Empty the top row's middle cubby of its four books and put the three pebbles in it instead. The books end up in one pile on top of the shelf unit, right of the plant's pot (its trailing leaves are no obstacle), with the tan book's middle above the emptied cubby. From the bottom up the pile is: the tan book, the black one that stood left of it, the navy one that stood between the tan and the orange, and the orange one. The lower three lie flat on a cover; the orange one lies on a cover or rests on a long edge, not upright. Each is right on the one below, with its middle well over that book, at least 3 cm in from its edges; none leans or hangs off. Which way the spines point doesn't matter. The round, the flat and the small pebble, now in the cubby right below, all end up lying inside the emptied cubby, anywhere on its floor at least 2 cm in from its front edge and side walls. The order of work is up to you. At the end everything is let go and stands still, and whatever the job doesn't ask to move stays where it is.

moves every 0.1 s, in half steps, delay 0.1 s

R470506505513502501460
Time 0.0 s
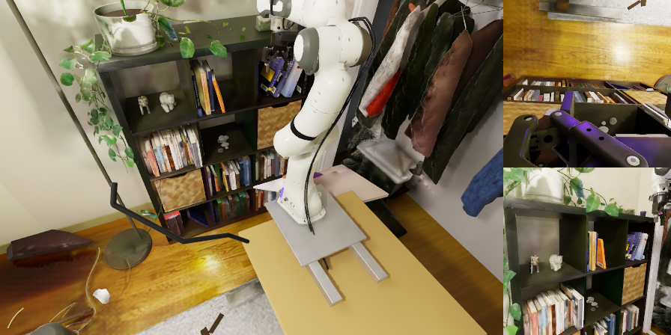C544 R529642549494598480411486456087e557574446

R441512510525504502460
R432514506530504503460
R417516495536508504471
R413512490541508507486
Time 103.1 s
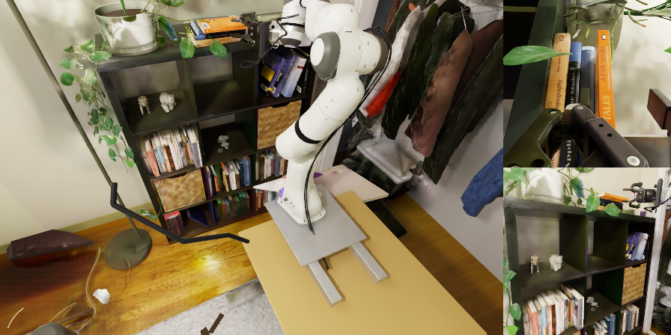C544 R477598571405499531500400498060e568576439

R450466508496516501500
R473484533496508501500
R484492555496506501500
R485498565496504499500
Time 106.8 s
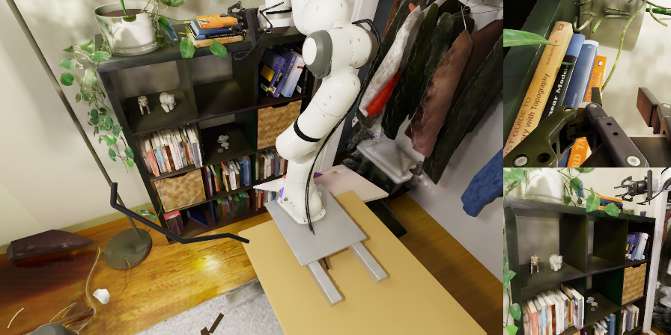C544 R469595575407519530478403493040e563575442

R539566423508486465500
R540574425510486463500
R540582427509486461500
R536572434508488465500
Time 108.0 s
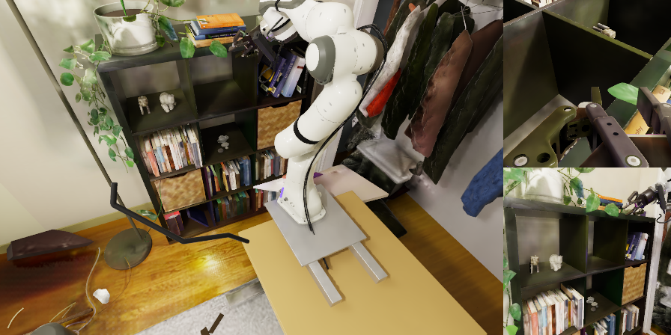C544 R479626561422560518438426475040e563576436

R526606496515482459500
R525610500515484459500
R525610502515484458500
R527606502515484459500
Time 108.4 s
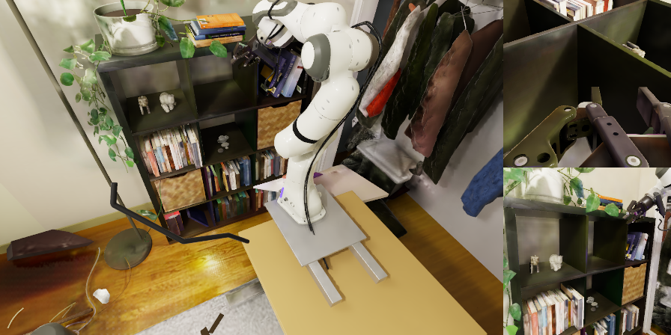C544 R481639561430570515429436468040e561575439

R527606502515482459500
R529606501517482459500
R529602501516482461500
R529604501515482459500
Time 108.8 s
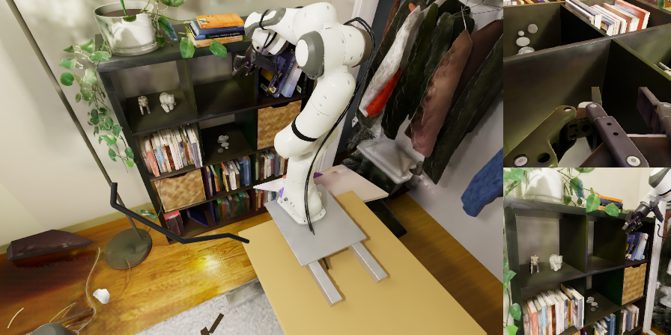C544 R483655563444582514421453460040e557574444

R531604501515480459500
R531598501516480461500
R529600501514480462500
R531602501514480462500
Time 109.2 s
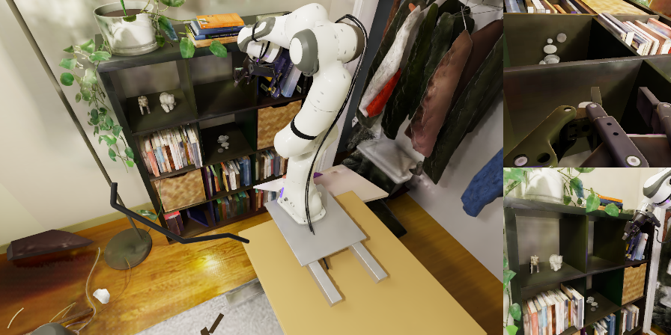C544 R485668564458589515418469453040e553574449

R531604501514482462500
R529606501512484464500
R527606500511486467500
R524606498509486469500
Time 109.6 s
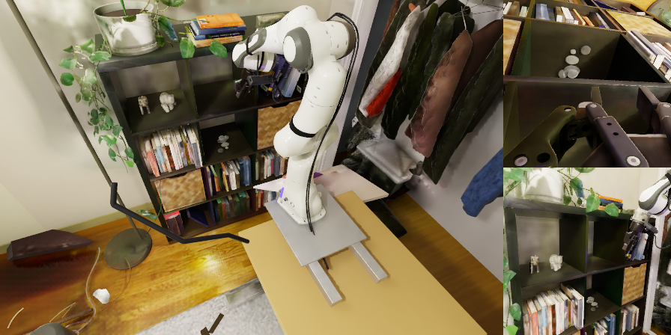C544 R488683565471594516418485445040e549574455

R520580497507490478500
R518578496506492480500
R518580498504492483500
R518590496506492482500
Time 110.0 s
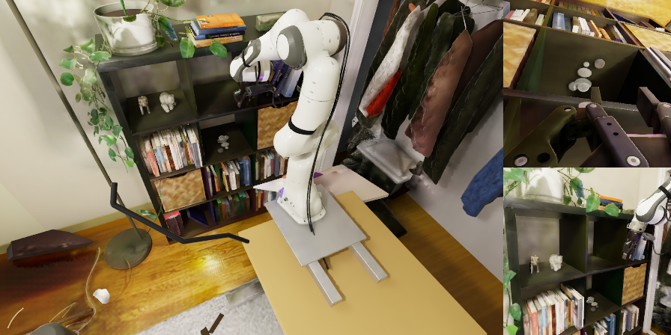C544 R489696565480597517419493442040e545575463

R515574494505492486500
R513580493504494489500
R510582491502494491500
R511590493502494491500
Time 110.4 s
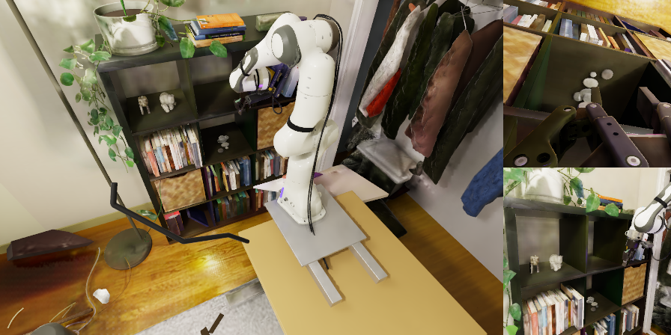C544 R490708566484597517420497441040e541578470

R510574491503496493500
R508578490501496494500
R506580490501496494500
R504588491501494496500
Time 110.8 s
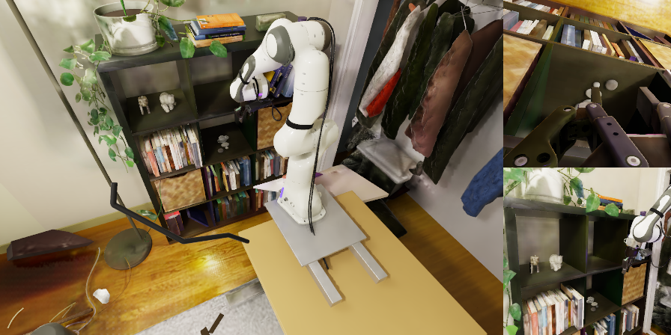C544 R490719566486598516420498440040e538581478

R503570493501494496500
R499574496501494498500
R496578501501494498500
R495584503504494499500
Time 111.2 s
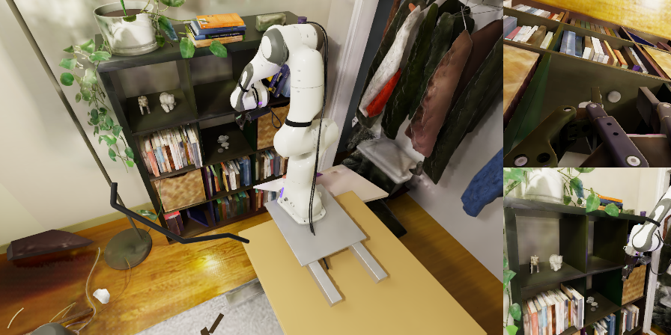C544 R491731565487598515420499440040e534585486

R494568501504494499500
R490574502504494501500
R487578505504494501500
R483584508507494503500
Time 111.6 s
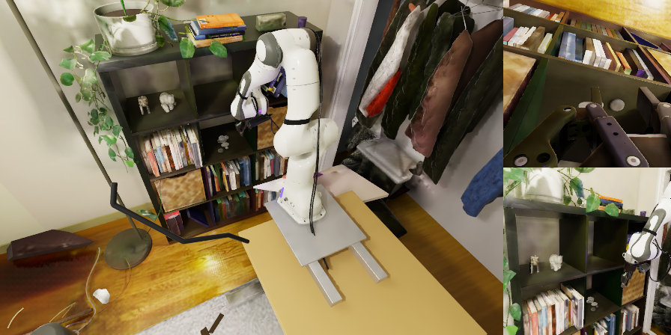C544 R490744566487598516420499440040e530593495

R484568504505494503500
R479572505507494504500
R473574508510494506500
R467580510512494507500
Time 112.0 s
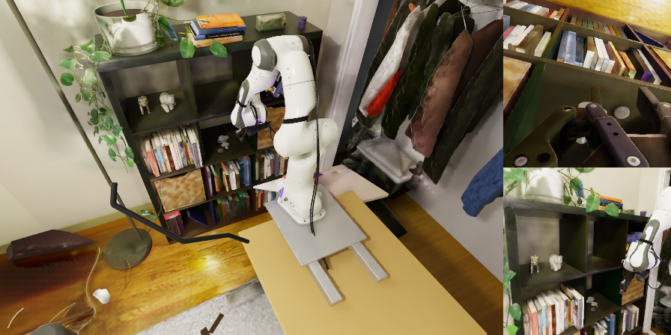C544 R489755568486597519420500441040e526601504

R470564505508494506500
R465568508510494508500
R459568516511494510500
R454572521513494513500
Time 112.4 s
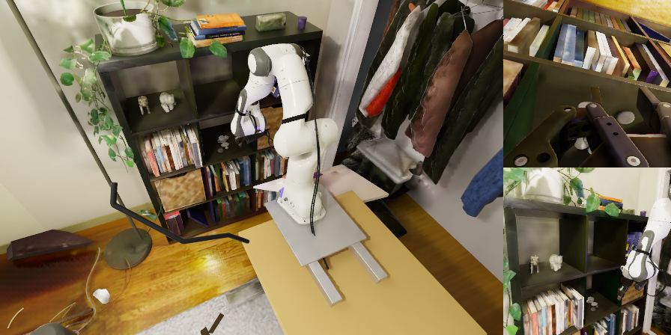C544 R487766570484596523419501441040e523610510

R459558516511494510500
R453556526513496511500
R447552535513498513500
R437550546516498515500
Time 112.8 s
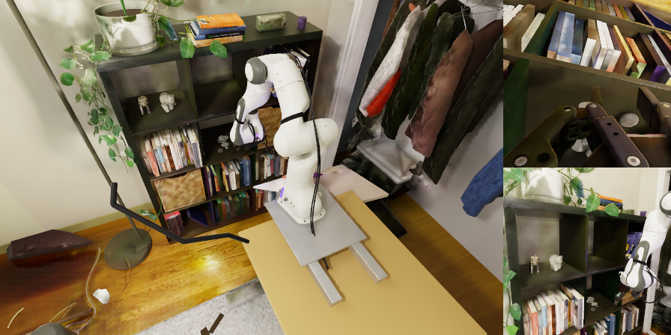C544 R483776574481594528419501441040e520622516

R445538536513498513500
R440532543513500513500
R434524550514500515500
R426518561516502515500
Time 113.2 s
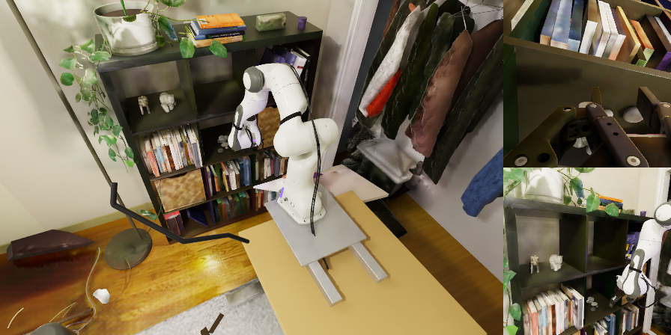C544 R477784582477591535419502442040e518634519

R436510550513502513500
R441510547511502512500
R448510541511502512500
R454506540511502510500
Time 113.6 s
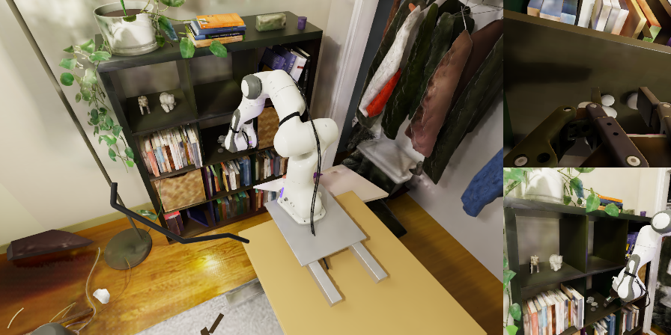C544 R469787589473587540418501443040e516642520

R457504537509502510500
R462502531508502508500
R470496519506500507500
R475496516503500505500
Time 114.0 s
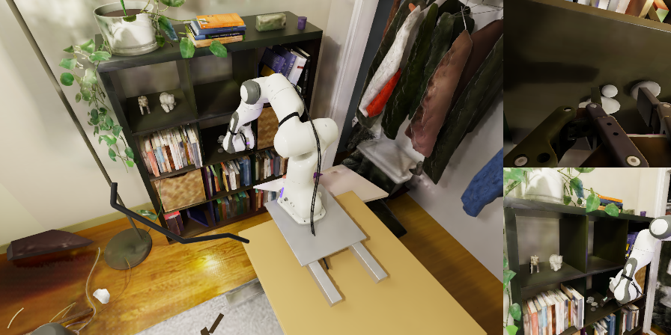C544 R466789594471585543417501444040e515647521

R478494513
R480494513
R480496513
R480498513
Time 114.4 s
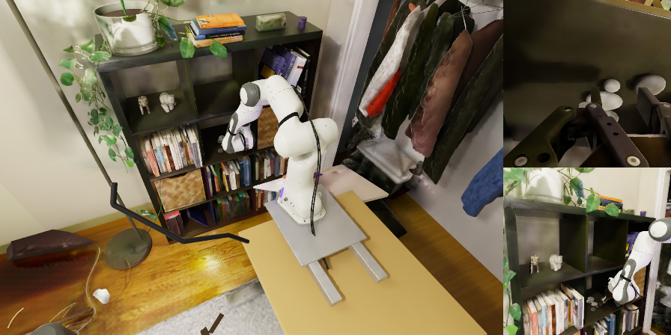C544 R464790597471584545417501444040e515650521

R482498510
R483496506
R486494501
R487492497
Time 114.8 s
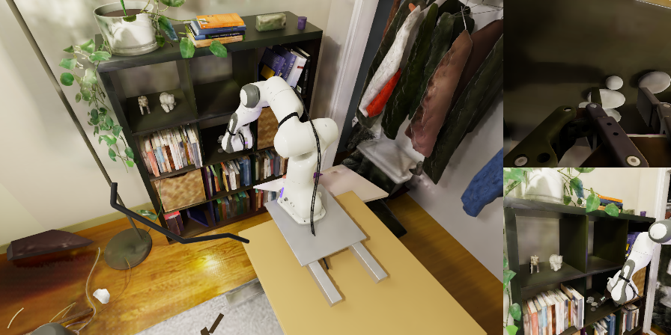C544 R463790599471584545417501444040e514652521

R488492494
R488490493
R490490494
R490490494
R490490494
R490490494
R490490494
R490490494
R492490494
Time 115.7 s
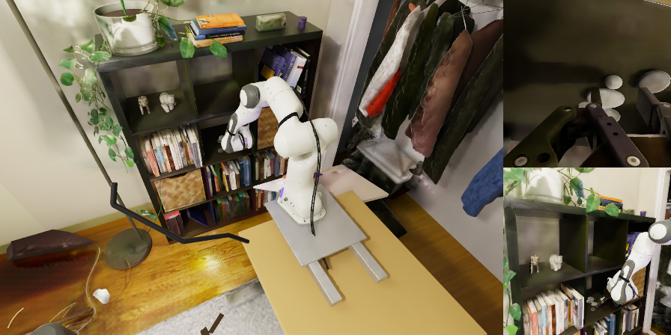C544 R462790599470584545417501444040e514652521

R495492495
R499492496
R501492498
R501492498
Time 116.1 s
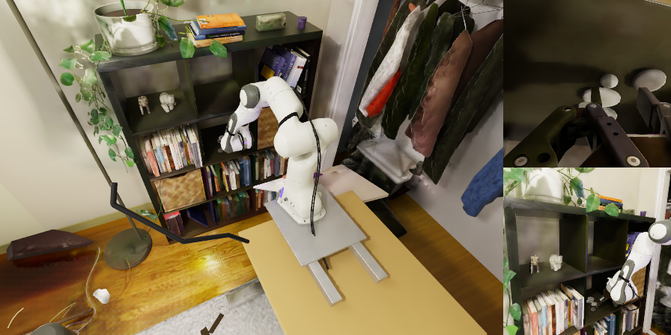C544 R462790599470584545417500444040e514652521

R501492498
R501492498
R501492498
R501494498
R503494497
R503498495
R505500495
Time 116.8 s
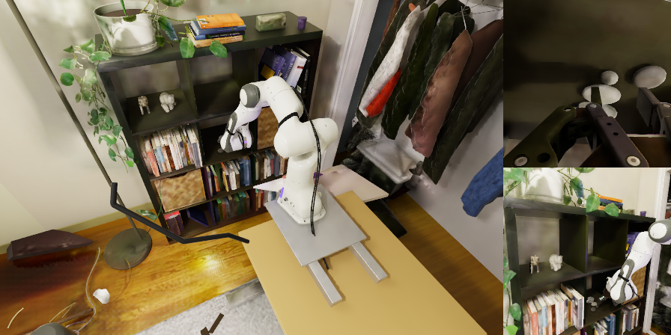C544 R461789600470584545417500444040e514651521

R504500493
R504500493
R497520505
R489538515
R483552525
R477562534
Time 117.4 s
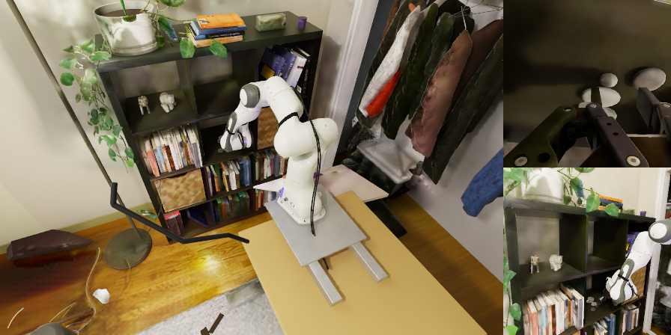C544 R461791600470585543417500444040e514652521

R477566534
R477566532507500503500
R480558529507500503500
R484550526506500501500
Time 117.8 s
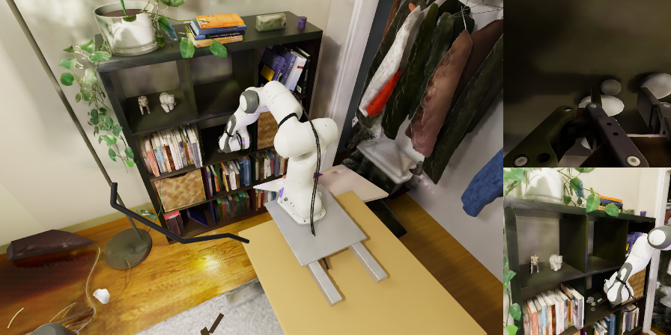C544 R458797603470585543417499444040e514660520

R490536521
R493526516
R497518513
R500516510
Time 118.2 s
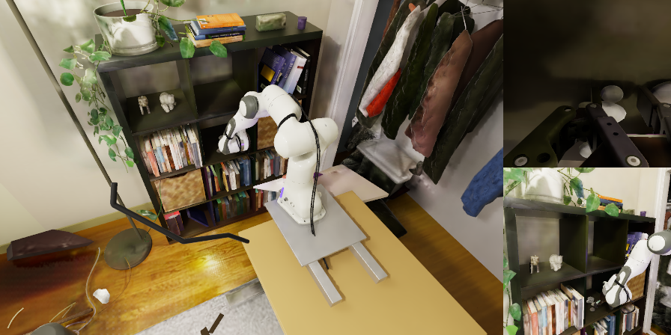C544 R457800604469585543417499444040e513665520

R502516508504500499460
R504516507504500499460
R503518505504500499461
R503518505504500499476
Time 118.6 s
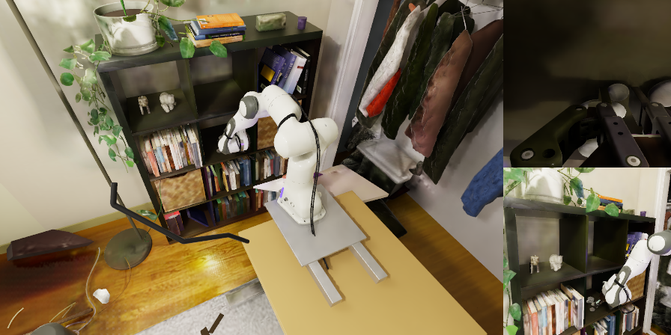C544 R456800605469585543417499444021e513665520

R503518505504500499479
R503518505504500499479
R503518505504500499479
R503518505
R504518501
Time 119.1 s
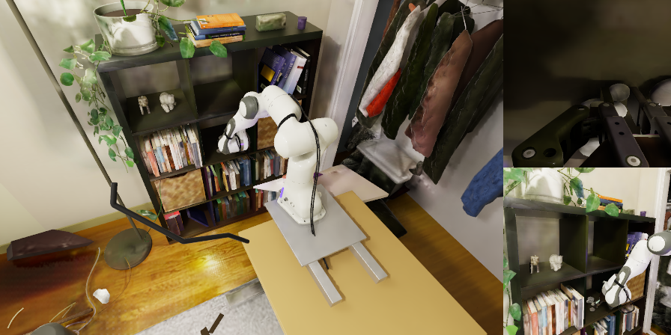C544 R456800606469584544417499444021e513666520

R506518499
R505518497
R510500489
R514484482
R525460465
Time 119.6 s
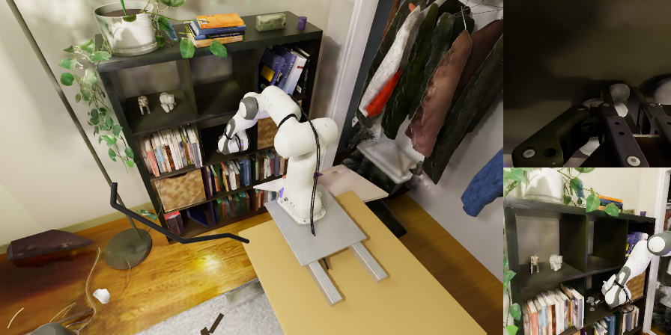C544 R456800606469584544417499444021e513665520

R537436446
R534436451
R529446458
R524460472
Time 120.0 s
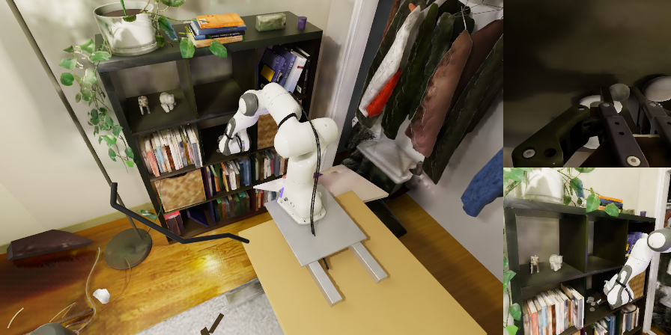C544 R458795602469584545418500443021e513660520

R520472481
R519480485
R518484488
R514484491
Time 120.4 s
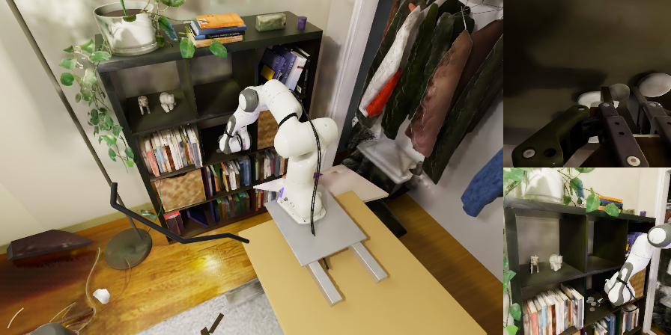C544 R459794601470584544418500443021e513657520

R514484491
R512482491
R512482491
R512482491
R512482491
R512482491
R512484491
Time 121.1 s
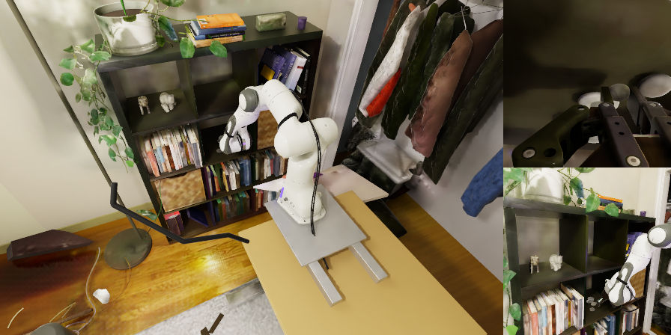C544 R459793600469584545417500444021e513656520

R510490491
R506494492
R501498496
R497502497
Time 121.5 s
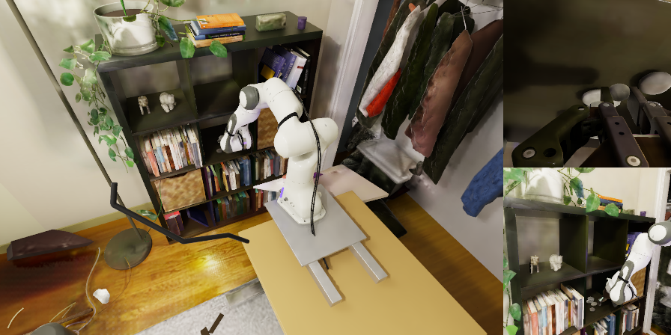C544 R461791600470584545417500444021e514653520

R496504499
R496506499
R496504499
R496504499
R496504501
R496504501
R494504501
R511494477498498499490
R528484454493496496490
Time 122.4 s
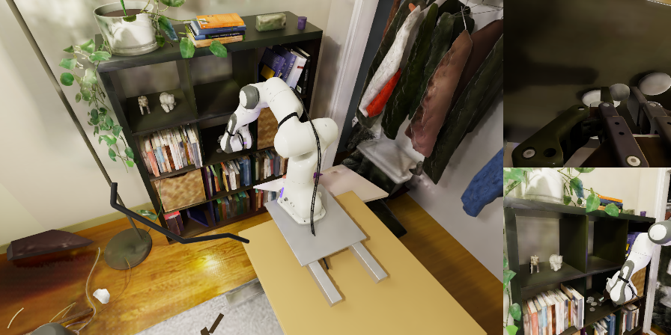C544 R461791599470584545417500444021e514652520

R544474432490494492490
R538474442490494494490
R541468437490494492490
R544464432488492493490
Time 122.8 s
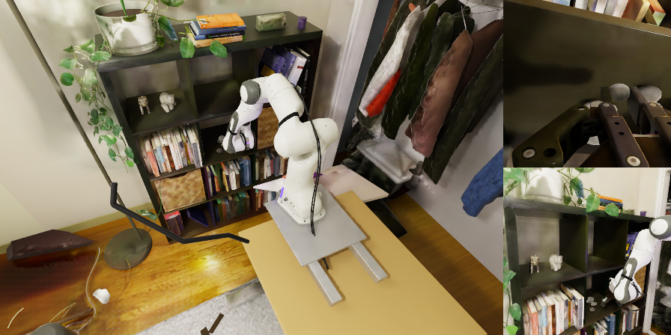C544 R467788591472587541418500443021e515644520

R548464425488492491490
R537470438490492492490
R545452430488492491490
R554434422485490487490
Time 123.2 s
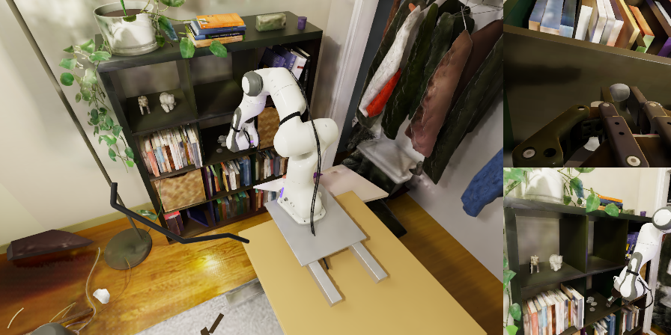C544 R474784582475590535418500443021e518633519

R559406420480488486490
R564380421477488483490
R557356437477490483490
R552342449477490483490
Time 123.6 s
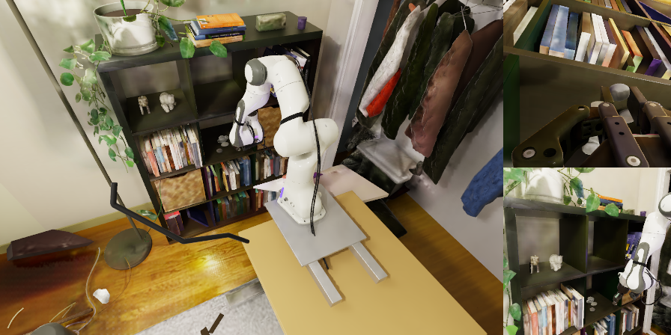C544 R482773572479594528419499442021e521620514

R536334461482490484490
R526332471485492487490
R512332481491492490490
R501334487494494493490
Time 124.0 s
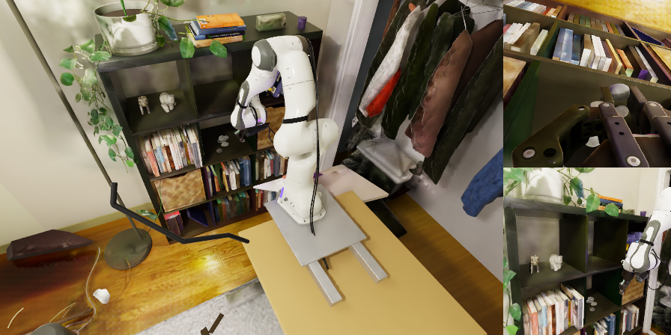C544 R489747566487598517420499441021e529596498

R486336493499494496490
R475338498
R466338504504496501490
R463336507505498503490
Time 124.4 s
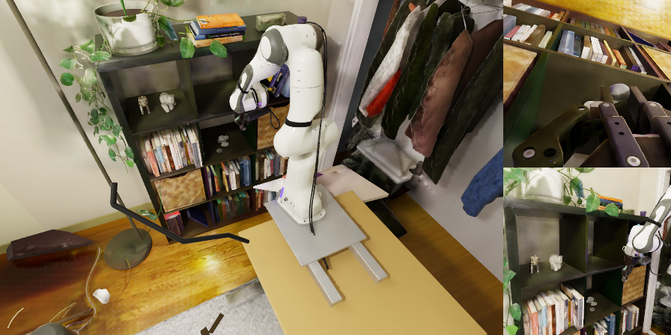C544 R488724564488598516420500440021e536583481

R454338521508500506490
R444342534510500508490
R431378557515500511490
R419414576515500513490
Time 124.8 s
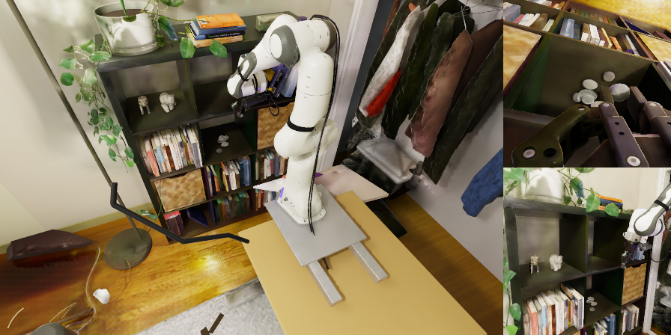C544 R485703565485597521420500441021e541577469

R412448590515502513490
R426474577511500510490
R420498587512500509490
R416516598513500511490
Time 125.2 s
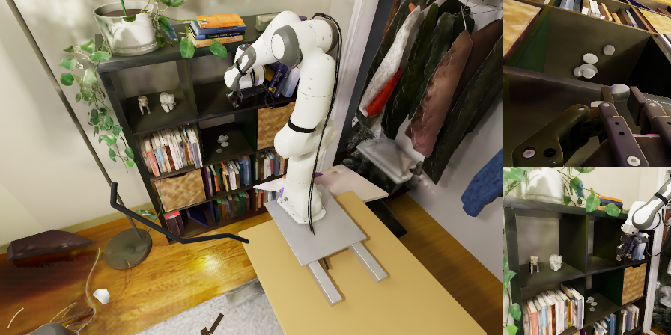C544 R479696571482595527419501442021e541577468

R407526610515500513490
R418524597512500509490
R415528600512500509490
R414528605515500511490
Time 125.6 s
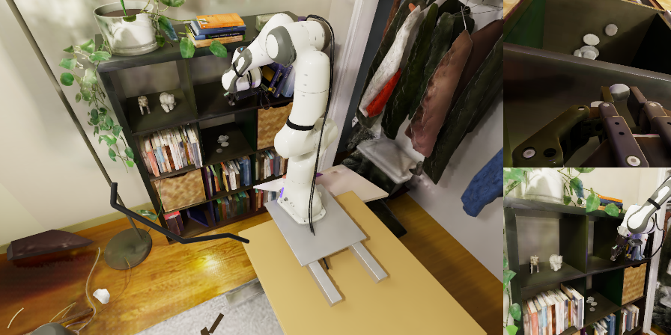C544 R472699581477592533418500443021e536580476

R411526611517500512490
R422524596514500509490
R430534588512500507490
R436536579510498506490
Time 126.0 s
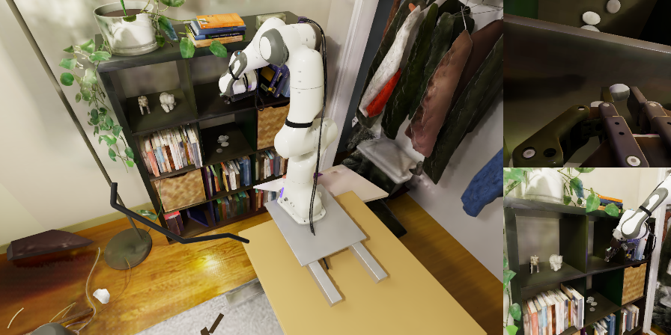C544 R466703590474589538417499445021e532585484

R443536571509498504490
R449536561507498504490
R455534552507498503490
R460530546507498503490
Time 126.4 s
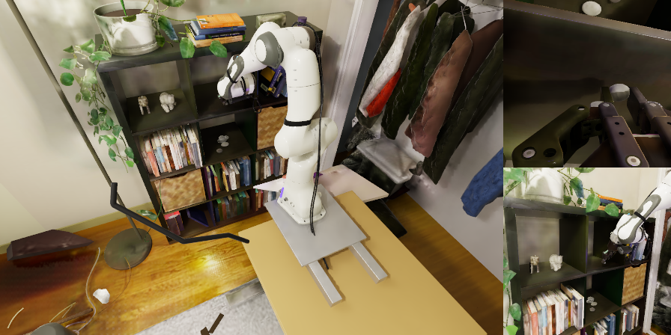C544 R463707594473588540417499445021e529588489

R461526542504498501490
R462520540
R464518537
R464518537504496501490
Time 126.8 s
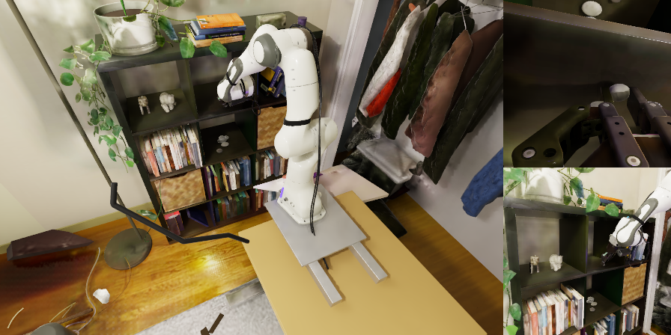C544 R463711595473588540416499445021e528590491

R466522537506496501490
R466520537506496501490
R465516535506496501490
R467514533
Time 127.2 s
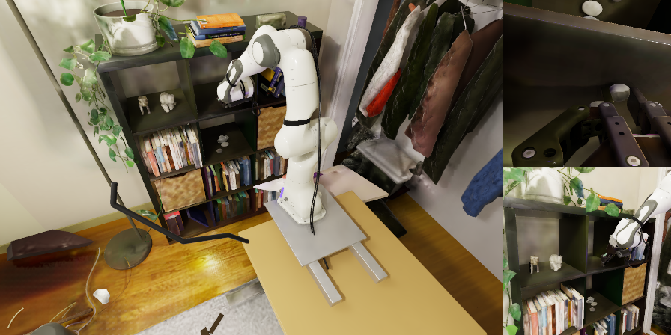C544 R462712595473587541417499445021e527591492

R468514532
R468514532
R468514532
R468514532
R468514532
R470514530
